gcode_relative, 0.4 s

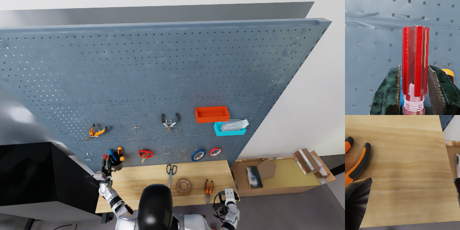R 190 -400 101, 77 -13 -62, 0 -98 22, 82. L 336 336 314, 88 1 47, -2 -100 6, 23. Camera -47 -51 1145, 66 -1 -75, -2 -100 -1

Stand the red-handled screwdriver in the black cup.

T2 G91 G1 X-0.5 Y-0.2 Z-7.8 A0.0 B0.0 C0.0 S0.0
